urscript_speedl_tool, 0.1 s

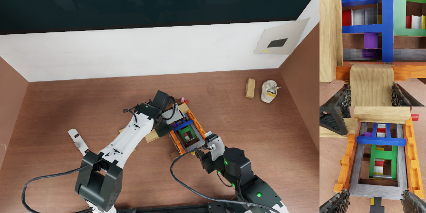R 168 676 186, -41 58 71, 87 0 50, 50. L 26 730 295, 32 93 17, 46 0 -89, 39. Camera 865, -1 88 48, 100 1 0

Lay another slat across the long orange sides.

speedl(in_tool([0.000, 0.000, 0.000, 0.00, 0.00, 0.00]), a=5) # right
rq_move(114) # right
speedl(in_tool([0.021, -0.001, 0.006, -0.02, 0.03, -0.01]), a=5) # left
rq_move(255) # left
